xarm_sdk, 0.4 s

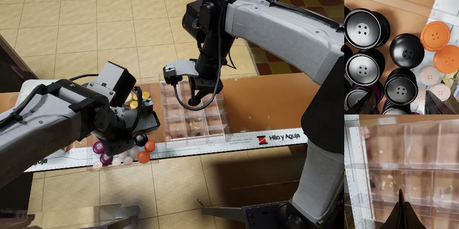R 325 -79 91, -24 18 -95, 97 0 -24, 4. L 240 116 55, 9 -15 -98, -95 -30 -4, 47. Camera 68 40 558, 41 -10 -91, -12 -99 5
right.set_servo_cartesian([324.7, -78.7, 91.1, -165.7, -10.2, 87.6])
right.set_gripper_position(34)
left.set_servo_cartesian([239.8, 116.0, 55.3, -177.5, -9.7, -72.7])
left.set_gripper_position(403)

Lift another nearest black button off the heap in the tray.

right.set_servo_cartesian([328.8, -82.6, 88.2, -166.7, -8.7, 88.3])
right.set_gripper_position(0)
left.set_servo_cartesian([239.5, 115.6, 55.5, -178.2, -10.0, -72.3])
left.set_gripper_position(411)
